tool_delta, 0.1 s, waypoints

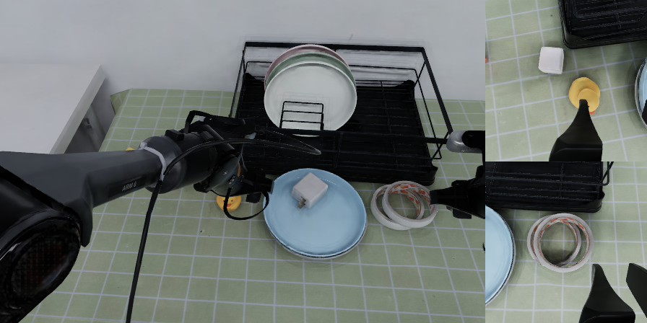R 327 512 357, 2 86 51, 100 1 -5, 29. L -33 533 415, 12 88 45, 96 1 -27, 57. Camera 615, -3 75 66, 100 4 0

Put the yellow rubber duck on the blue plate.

R500499500500500500501 L485482507503499492499
